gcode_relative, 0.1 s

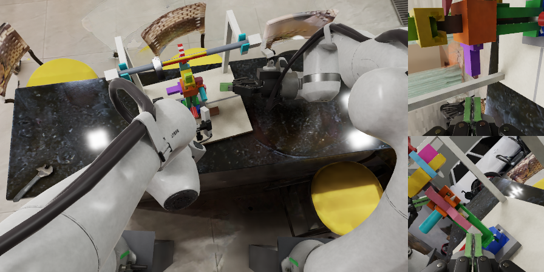R 512 -33 117, -5 100 0, 71 4 -71, 0. L 412 146 197, 82 27 -50, -48 -15 -87, 0. Camera 75 5 917, 32 2 -95, 4 -100 -1

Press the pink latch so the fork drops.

G4 P0
